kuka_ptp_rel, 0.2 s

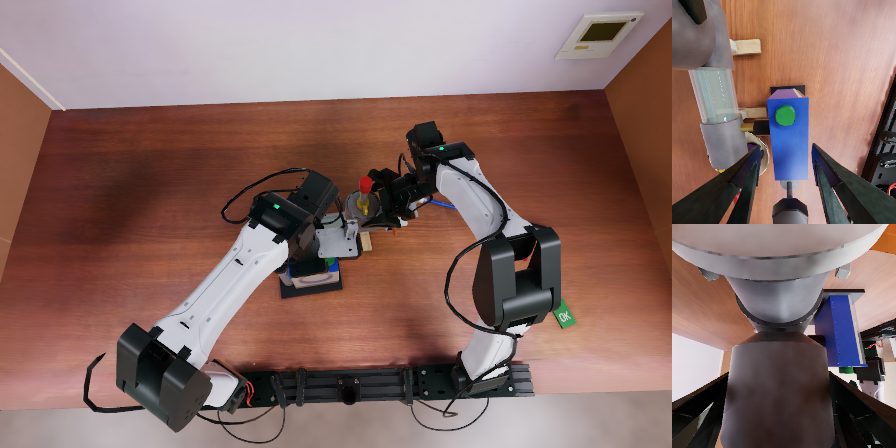R joints 10 112 86 -58 -50 97, 355 -50 144, -7 76 -64, -99 -11 -1, 74. L joints -35 93 79 -71 7 50, 244 57 164, 3 -16 -99, -100 -9 -1, 48. Camera 37 15 903, 35 0 -94, -4 -100 -1

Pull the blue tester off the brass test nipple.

R: GRIP(63.4)
L: PTP_REL {A1 1.91, A2 -1.78, A3 -4.72, A4 3.90, A5 0.72, A6 -0.21}
L: GRIP(67.6)
